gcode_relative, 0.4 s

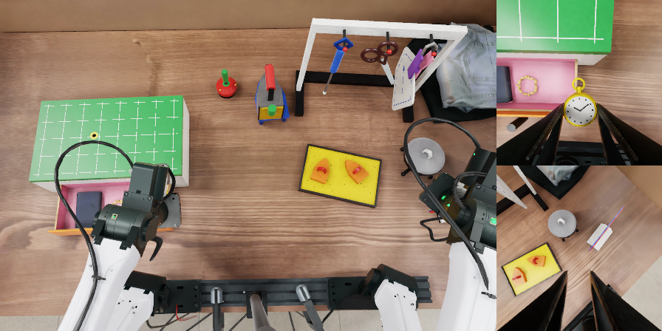R 185 -363 209, 36 -35 -87, -69 -72 0, 30. L 195 223 118, 33 1 -94, 4 -100 0, 45. Camera 25 35 903, 32 0 -95, -2 -100 0

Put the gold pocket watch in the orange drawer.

T1 G91 G1 X0.0 Y0.0 Z0.0 A0.0 B0.0 C0.0 S29.6
T2 G91 G1 X8.8 Y39.3 Z-13.9 A0.4 B0.1 C1.4 S28.9
